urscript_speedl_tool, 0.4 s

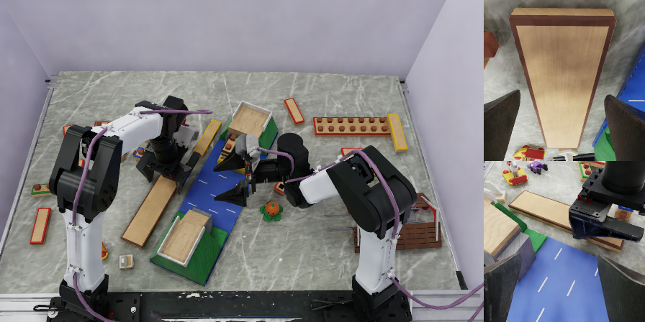R -32 859 467, -99 8 -6, -6 0 100, 78. L -175 951 514, 3 100 1, 92 -3 -39, 86. Camera 974, 3 85 52, 100 -3 0

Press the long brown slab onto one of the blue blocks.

speedl(in_tool([0.000, 0.000, 0.000, 0.00, 0.00, 0.00]), a=5) # right
rq_move(26) # right
speedl(in_tool([0.000, 0.000, 0.001, 0.00, -0.01, 0.00]), a=5) # left
rq_move(0) # left
